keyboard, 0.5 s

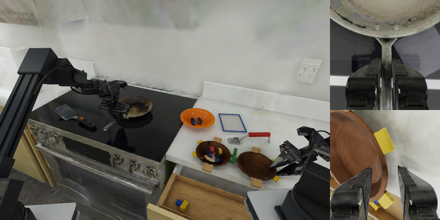R 396 566 473, -57 79 23, 74 62 -28, 31. L -221 557 772, 14 93 35, 94 0 -35, 12. Camera 596, 0 54 84, 100 0 0

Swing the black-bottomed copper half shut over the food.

L> d1 x12
